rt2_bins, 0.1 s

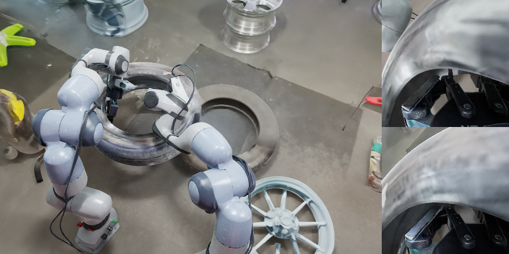R 630 198 273, 63 4 -78, -53 -71 -46, 40. L 374 425 293, -75 -11 -65, 43 66 -61, 39. Camera -90 -215 1337, 48 22 -85, 42 -91 0

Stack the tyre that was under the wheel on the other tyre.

0 137 118 128 127 128 132 140 133 113 128 128 128 132 138
